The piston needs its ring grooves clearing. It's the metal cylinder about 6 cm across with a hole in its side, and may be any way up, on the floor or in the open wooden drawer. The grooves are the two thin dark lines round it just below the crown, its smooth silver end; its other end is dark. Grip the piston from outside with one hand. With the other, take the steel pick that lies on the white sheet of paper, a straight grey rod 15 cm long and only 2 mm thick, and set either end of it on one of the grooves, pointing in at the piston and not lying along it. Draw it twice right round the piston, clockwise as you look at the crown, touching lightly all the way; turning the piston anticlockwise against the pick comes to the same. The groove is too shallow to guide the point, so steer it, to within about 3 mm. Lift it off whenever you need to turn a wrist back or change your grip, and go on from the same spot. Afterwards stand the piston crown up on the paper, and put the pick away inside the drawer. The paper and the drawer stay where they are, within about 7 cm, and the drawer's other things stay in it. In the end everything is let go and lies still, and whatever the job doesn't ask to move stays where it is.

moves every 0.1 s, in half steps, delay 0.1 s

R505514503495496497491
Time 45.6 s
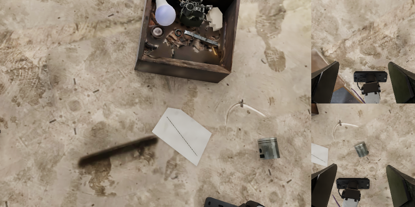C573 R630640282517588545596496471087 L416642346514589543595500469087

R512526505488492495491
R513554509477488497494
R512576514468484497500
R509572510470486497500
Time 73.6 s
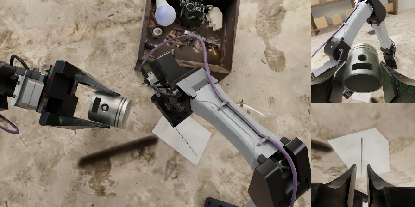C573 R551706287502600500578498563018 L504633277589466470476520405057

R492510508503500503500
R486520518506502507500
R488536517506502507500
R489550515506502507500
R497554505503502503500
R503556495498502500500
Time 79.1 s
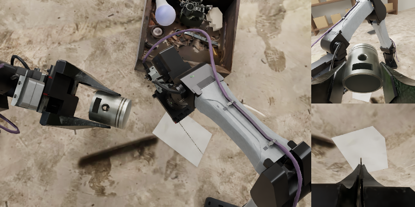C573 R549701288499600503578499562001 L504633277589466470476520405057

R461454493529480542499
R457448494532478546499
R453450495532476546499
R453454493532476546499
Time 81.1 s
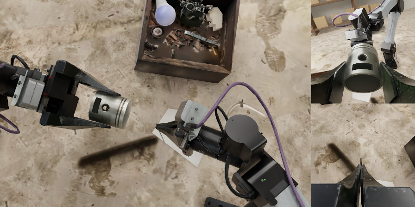C573 R531667276417538540544502590001 L504633277589466470476520405057

R467406483548480552499 L502508500499500502490
R471412482545482549499 L504514501498500507490
R466428494539488540499 L504516501498500507490
R457442502533494533499 L506516499498500509490
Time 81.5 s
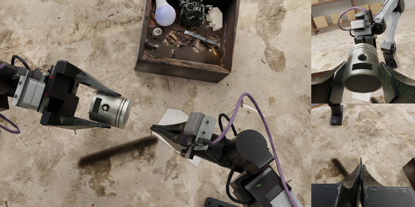C573 R526659274408513537537496593001 L504633277589466470476520405057

R448458507524494523499 L506516499498500509490
R451478510514496515499 L504514501498500509490
R460480514511500512499 L504514501498500509490
R467470516513500511499 L504512501498500507490
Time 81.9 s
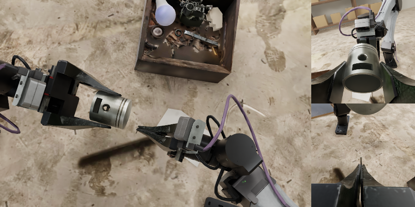C573 R518659273406507532532494595001 L504634277590467470476519405057

R471458515516502515499 L504510499498500507490
R477450516516502515499 L502508500
R479452515516502515499 L502504500
R479454515514502513499
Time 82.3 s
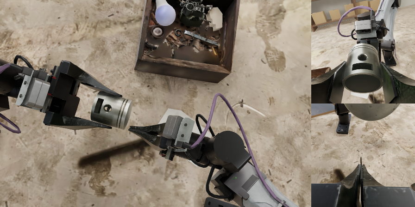C573 R515661273405508531531494595001 L505635277590469471475518405057

R477460514514500513499
R477462514514500513499 L498496500
R481462513514500513499
R486458512514502513499
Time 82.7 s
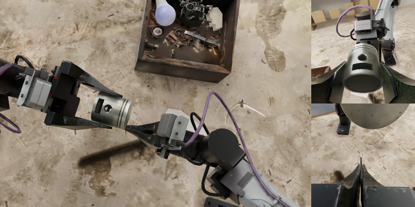C573 R512661274405508530529495595001 L505636277591470471475517405057

R491454513514502515499
R493454512514502515499
R493454512514502515499
R493456512514502513499
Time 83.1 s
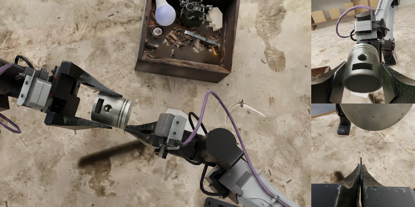C573 R511661274405508529529495596001 L505636277591470471475517405057

R495460512514502513499
R496468509511502510499
R497480505508502506499
R499490504505502503499
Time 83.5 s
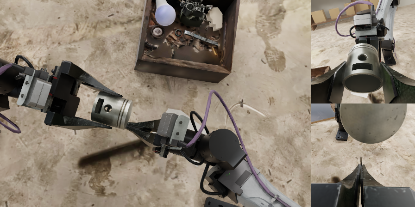C573 R510657275405502530530492595001 L505636277591470471475517405057

R500496502
hold
hold
hold
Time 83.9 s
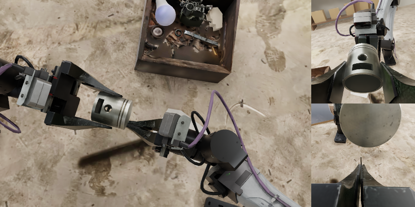C573 R510656276405500531531491595001 L505636277591470471475517405057

R503502503507500496499 L499498496494500499490
R504502507513502495499 L500498492486502503490
R508500515527502491499 L499500488473504507490
R511500520536504487499 L501500485464506511490
R512498524544504485499 L501502487454508515490
